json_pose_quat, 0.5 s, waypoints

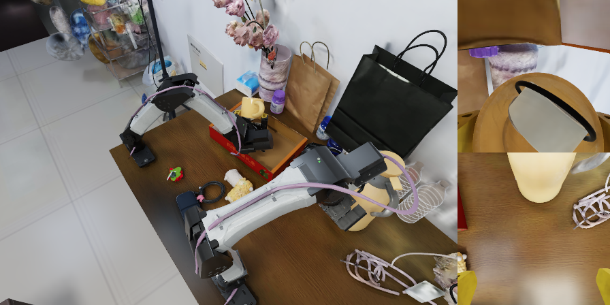R 275 -359 308, 45 1 -89, -3 -100 -2, 94. L 426 109 115, 74 67 -9, -67 74 -3, 82. Camera -99 -452 909, 35 47 -81, 80 -59 0
{"right": {"position": [0.275, -0.359, 0.308], "rotation": [0.007, -0.973, 0.019, -0.231], "gripper": 0.094}, "left": {"position": [0.426, 0.109, 0.115], "rotation": [0.633, -0.275, 0.685, 0.234], "gripper": 0.082}}

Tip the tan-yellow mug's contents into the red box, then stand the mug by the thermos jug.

{"left": {"position": [0.425, 0.111, 0.120], "rotation": [0.640, -0.276, 0.674, 0.244], "gripper": 0.068}}
